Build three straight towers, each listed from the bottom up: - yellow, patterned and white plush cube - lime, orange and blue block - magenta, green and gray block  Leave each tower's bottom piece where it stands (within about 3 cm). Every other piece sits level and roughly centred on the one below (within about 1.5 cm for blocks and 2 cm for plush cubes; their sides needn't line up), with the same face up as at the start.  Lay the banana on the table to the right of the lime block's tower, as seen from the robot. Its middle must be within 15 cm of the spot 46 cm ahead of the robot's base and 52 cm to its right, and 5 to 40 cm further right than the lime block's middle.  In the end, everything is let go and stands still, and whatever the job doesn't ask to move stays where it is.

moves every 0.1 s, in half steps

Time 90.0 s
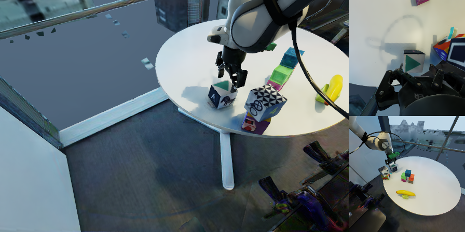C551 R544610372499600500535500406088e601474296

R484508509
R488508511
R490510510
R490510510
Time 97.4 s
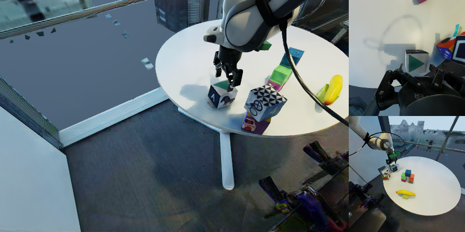C551 R543612375500600499532499405088e599477298

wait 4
R503506496
R502512495500498500500
R502518492
R502518492
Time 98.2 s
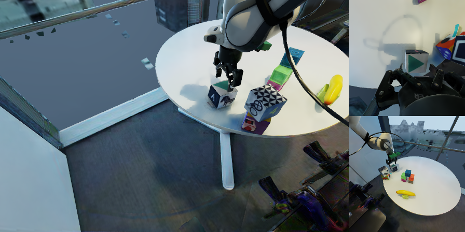C551 R543612374500600499532499405088e599477298

R502522495
R501526497
R498530501
R497534504
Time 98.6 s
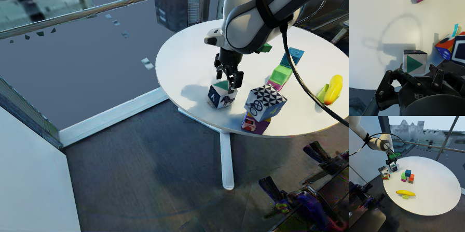C551 R543613373501600498532498405088e599477298

R498536505
R496536509504496503500
R495536512506496503500
R495538512506496503500
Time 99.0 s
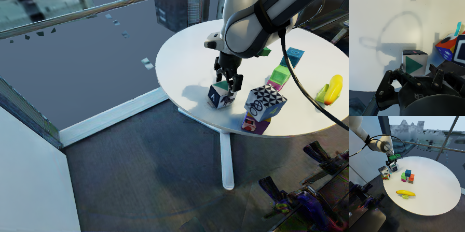C551 R543616372500600497532497405088e599478299

R496538514505496502500
R498538513505496502500
R499538514505496502500
R498536517507496501500
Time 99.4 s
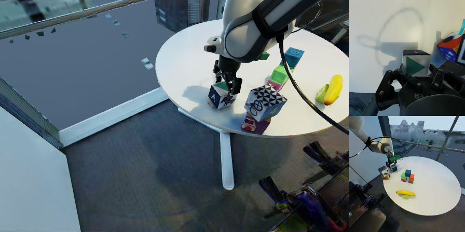C551 R543619372500600496532497405088e598480301

R499534519507496501500
R499528519507496501500
R499524519507496501500
R500520521506496499500
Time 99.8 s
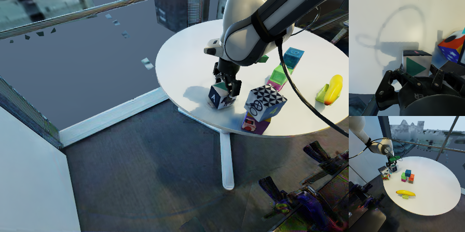C551 R543621371499600496532497405088e598481301

R500518521506496499500
R500516521506496499500
R500516521506496499500
R500516516506498499500
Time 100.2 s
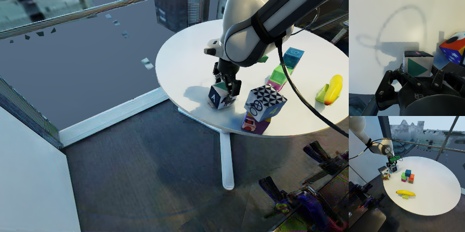C551 R543622373500600498533498406088e598481302

R498512513
R497508506
R496502502
R497496499
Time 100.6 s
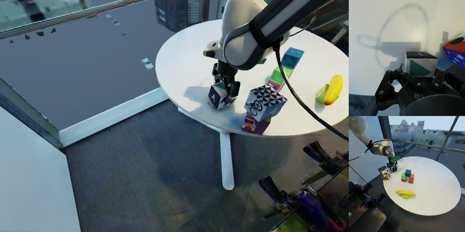C551 R543624374500600499534499406088e597483302

R499496498
R502496499
R504496498
R504496498
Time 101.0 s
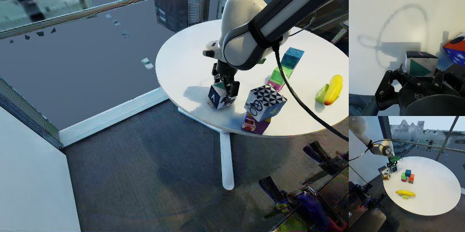C551 R543624374500600499533499406088e597483302

R504496498
R503496496
R503496496
R503496496
R503496496
R503496496
R503496496
R503496496
R503498496
R503498496
R503500496
R503500496
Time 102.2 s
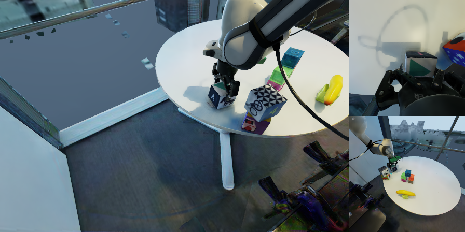C551 R543623374500600500533500406088e597483302

hold
hold
hold
hold
hold
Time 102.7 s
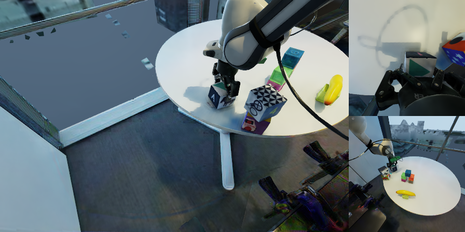C551 R543623374500600499533499406088e597482302

R500500500500500500460
R500500500500500500460
R500500500500500500460
R500500500500500500460
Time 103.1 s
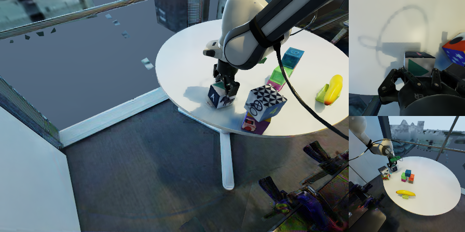C551 R543623374500600500533500406070e597482302

R500500500498500501460
R500500500498500501460
R500490500498500501460
R499478498
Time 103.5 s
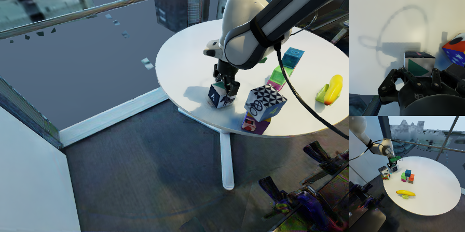C551 R543623374500600500533500406070e597482302

R498454496
R497434495
R496398493
R498370492
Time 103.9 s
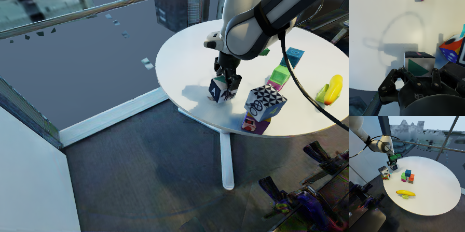C551 R543614375501600500533500406070e599478299

R499350489
R500342487
R508362473
R515386460
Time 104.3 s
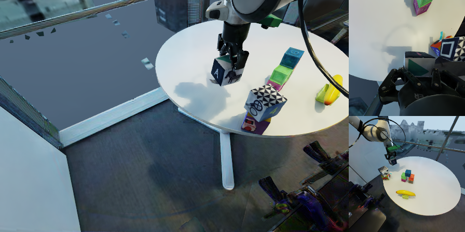C551 R544592375501600501532501405070e603468290

R530420441496496505490
R543444427496496505490
R552464415495496503490
R556472411
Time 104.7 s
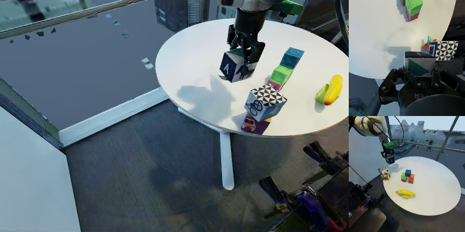C551 R550584367502600500532499405070e608460281

R556476411
R553478413501496506490
R552478415502496508490
R550480421504496507490
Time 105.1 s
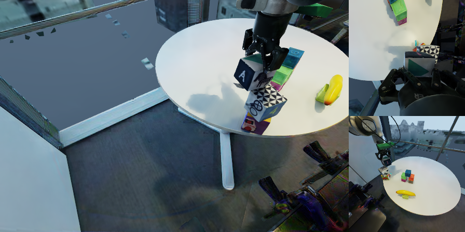C551 R560583354503600498532497405070e612454270

R535482443504496507490
R528486451504496507490
R519490460504496507490
R515494465504498507490
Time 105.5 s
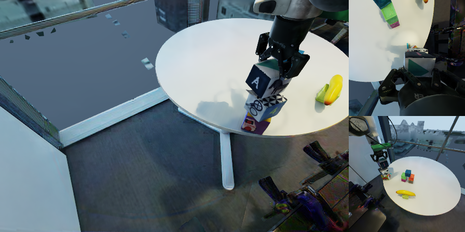C551 R566582346503600498532497405070e614451261

R512496471504498507490
R504494482504496507490
R498498492502496508490
R493502499502496508490
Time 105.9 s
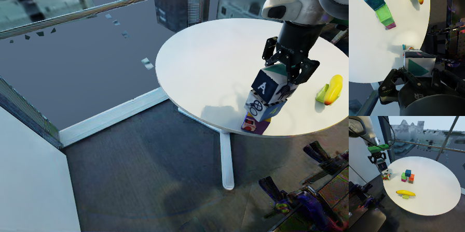C551 R569583342503600498532497405070e615450258

R488508504502496508490
R488510507504496507490
R488512507504496507490
R486512508502496508490
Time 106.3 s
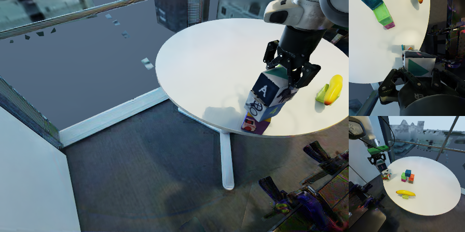C551 R570585341503600498532498405070e615450257

R485508510502496508490
R484504513501498506490
R483502514501498506490
R483502514501498506490
R483502514501498506490
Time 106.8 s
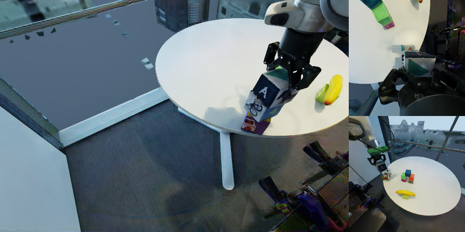C551 R570585340502600499532498405070e615450258

R483502514501498506490
R483502514501498506490
R485502510
R489502508
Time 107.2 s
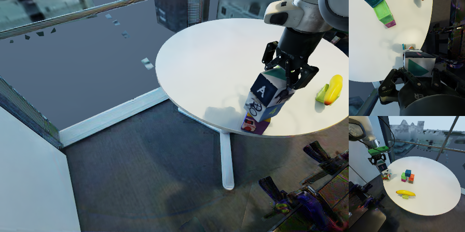C551 R569586341500600500533500405070e615450258

R492500507
R496500505
R497500504
hold
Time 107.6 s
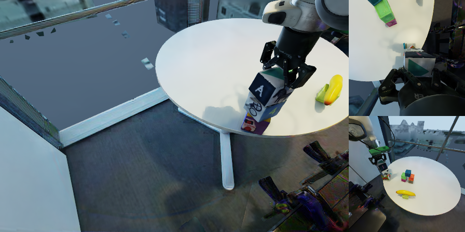C551 R568586342499600499533500406070e615450259

hold
hold
hold
hold
R501498497500500500519
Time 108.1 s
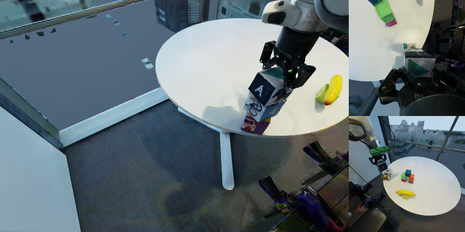C551 R568586342499600499533500406070e615451259

R501498497500500500519
R501496497500500500519
R501496497500500500513
R501486497500500500505
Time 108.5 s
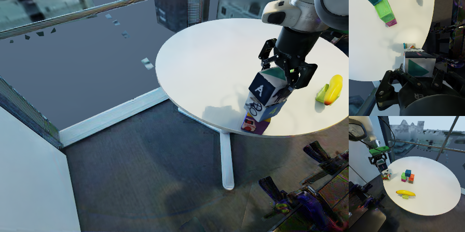C551 R568586342499600499533500406088e615450259

R502478499
R504460498
R504444495
R519420497499496498500
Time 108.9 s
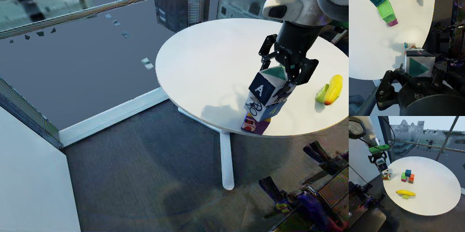C551 R567582343499600500533500406088e615450257

R532402501499494498500
R559428509499490498500
R582462517499486498500
R593496520499484498500
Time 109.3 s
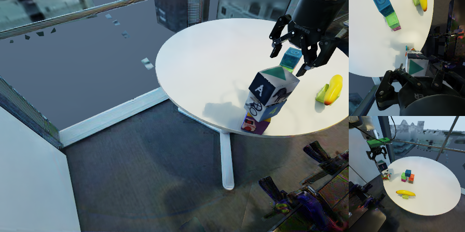C551 R574573346499600500538501408088e618449251

R596524519496484497500
R595538517498482496500
R590544520499482498500
R588548525501482497500
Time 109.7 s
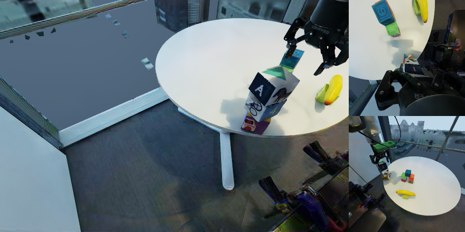C551 R587576349499600498546499411088e619449253

R589550527501482497500
R590552529503480496500
R591552530503480496500
R591552530503480496500
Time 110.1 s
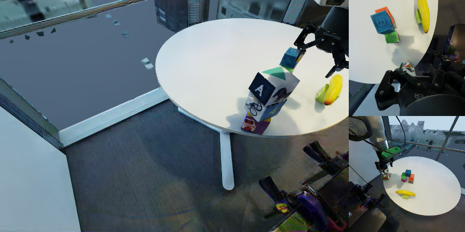C551 R599583353499600498553499415088e621450259

R589550530501480497500
R589550530501480497500
R588550532501480497500
R587548535503482496500
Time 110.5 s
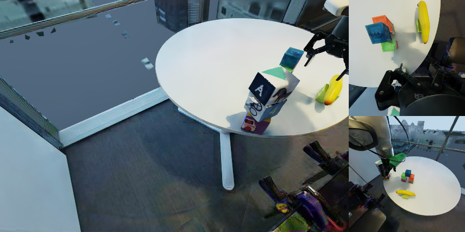C551 R612589357498600498561500421088e623451265

R589548538503480496500
R589550538501480497500
R589550538501480497500
R589552538501480497500
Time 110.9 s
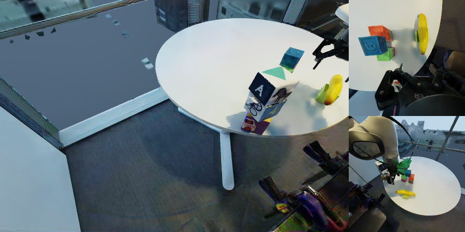C551 R625596361498600499568500426088e625454272

R587552539501480497500
R584550539501482497500
R576546536501484497500
R563538532501486497500
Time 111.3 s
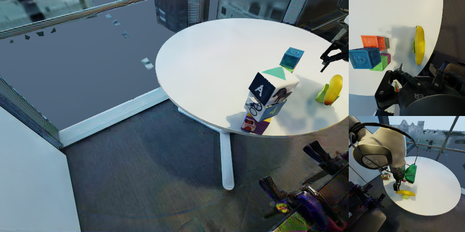C551 R636602365499600499574500432088e628457279

R551532527501488497500
R542528523501490497500
R535524520501492497500
R532520517501492497500
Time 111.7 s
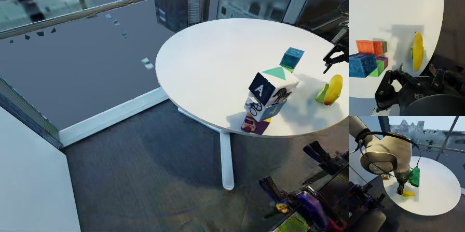C551 R642605368499600499577500436088e631460283

R530518513499494498500
R527516513499494498500
R526514511
R520512507
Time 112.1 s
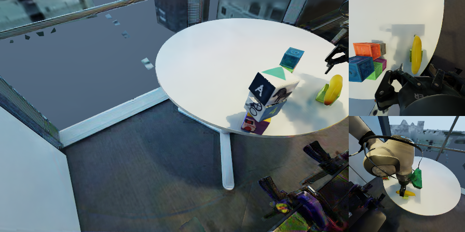C551 R645606369499600499578500437088e632461285

R517512507e519508510
R517512507501496497500e521508509
R514510506
R512508505
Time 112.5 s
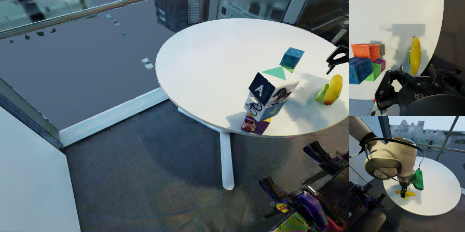C551 R647607369499600499579501438088e634462286

R505508504
R503506505
R502506504
R503504501
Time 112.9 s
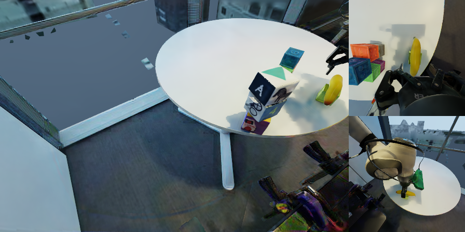C551 R647608370500600499580500440088e635462286

R503502501
hold
hold
hold
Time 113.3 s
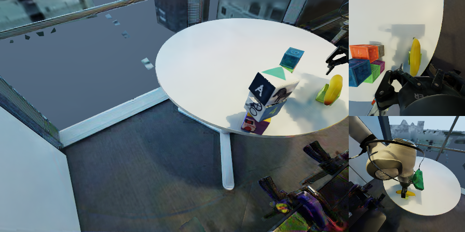C551 R647608370500600500579500439088e635462287

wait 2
R502514499
R506526499
R506528499
R504532500
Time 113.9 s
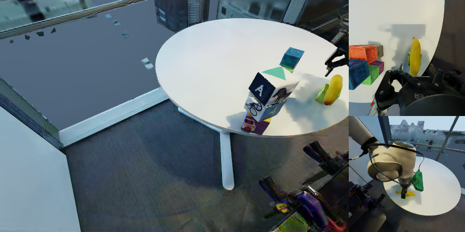C551 R648611370500600500579500439088e635463288

R503530501
R504528503
R504526503e517516516
R504524503e519514515
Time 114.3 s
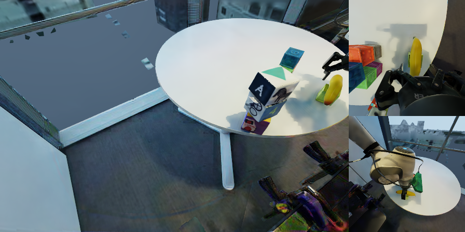C551 R648615370500600499579500439088e636465291

R504522503
R501522502
R499518503
R499512503
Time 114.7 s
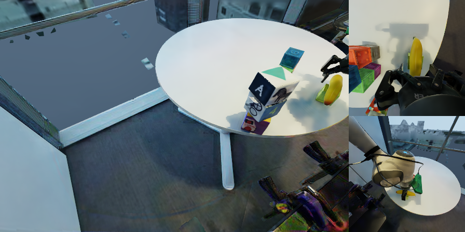C551 R648617370500600499579500439088e638467292

R499506503
hold
hold
hold
hold
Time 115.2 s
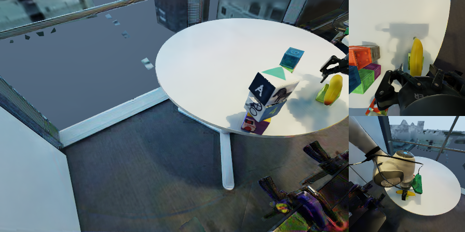C551 R648618370500600499579500439088e638467293

R500502500500502500460
R500500500500502500460
R500500500500500500460
R500500500500500500460
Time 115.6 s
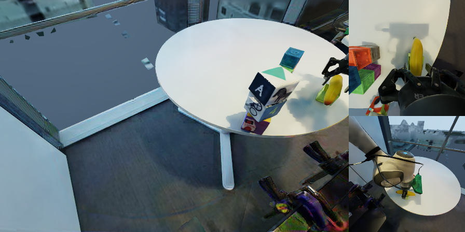C551 R648618370500600499579500438063e638467293

R500500500500500500460
R500500500500500500460
R500500500500500500460
R500498500500500500460
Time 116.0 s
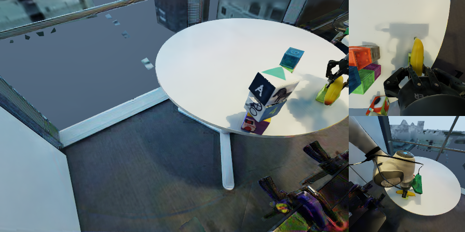C551 R648618370500600500579500438034e639467293

R500488500500500500466e510494490
R500476500500500500466e509488484
R507460508503510501466
R512444514505522502490
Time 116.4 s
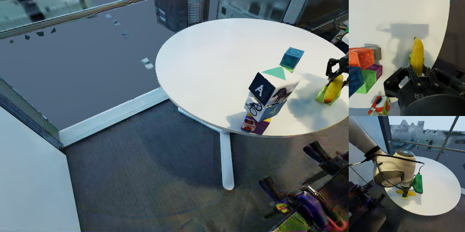C551 R648616372500600501577501437034e640467292

R520446524509534504490
R522454529512542505490
R522472532514548506490
R523486535517550507490
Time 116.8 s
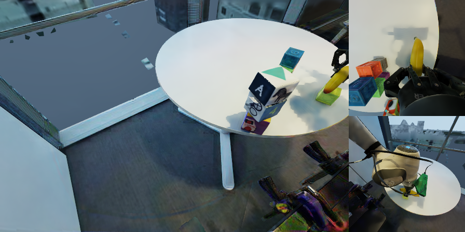C551 R652611377499600508563507423034e641466290

R524500537517552507490
R528510539517554507490
R529516541517554507490
R529520546519554506490
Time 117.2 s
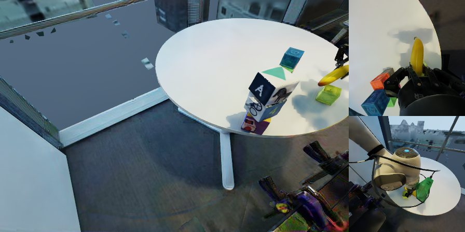C551 R656612383499598518541517410034e641468292

R528520548519554506490
R527520551519554506490
R527520551519554506490
R530518552518554504490
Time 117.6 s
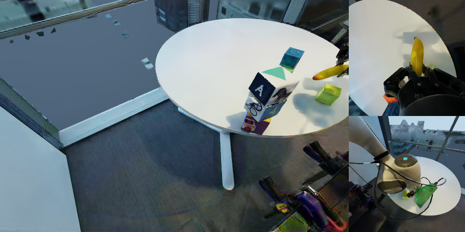C551 R660614390502596528515527405034e642472297

R530520552518554504490
R530520552518552504490
R530524552518552504490
R531524549515548503490
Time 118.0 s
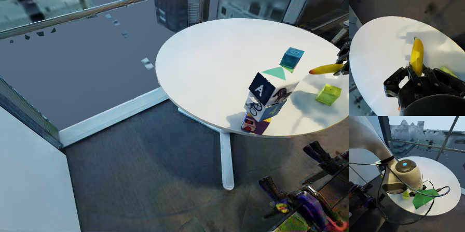C551 R664617396507593535489536407034e640477302

R526520540513538502490
R520522533509528500490
R515522524507520501490
R512520518506514499490
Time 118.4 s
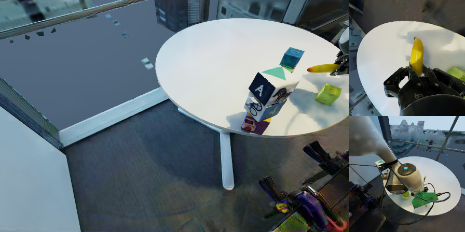C551 R667621400510592538475539411034e638481306

R512518514505512497490
R509518513504510498490
R508516511504510498490
R508512511504508498490
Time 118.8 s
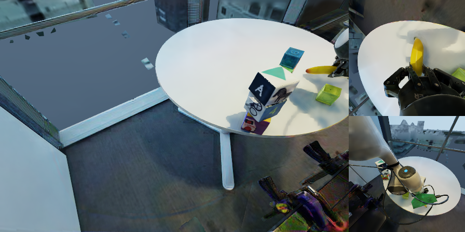C551 R667624401512591539471540413034e638484308

R507508510504506498490
R507506508
R506502506
R505500504
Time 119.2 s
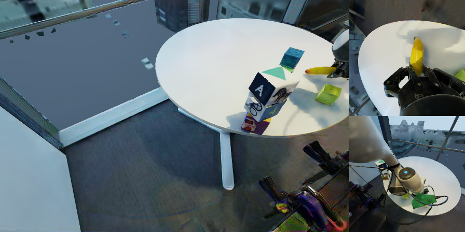C551 R668626402512591539470541414034e639486309

R504498503
R504498503
R504498503
R504498503
hold
